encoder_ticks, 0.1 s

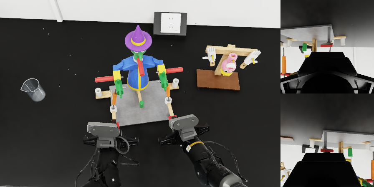R joints 23 106 -48 9 -22 -7, 443 -136 80, 83 22 -51, -27 96 -3, 0. L joints -44 112 -58 -71 -38 45, 427 64 102, 90 -5 -42, 5 100 0, 0. Camera 135 -4 824, 49 -2 -87, -3 -100 1
2306,3254,1503,2152,1797,1973,0,1546,3318,1387,1235,1611,2558,0

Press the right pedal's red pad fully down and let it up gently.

2304,3239,1499,2160,1763,1969,0,1546,3318,1387,1235,1611,2558,0
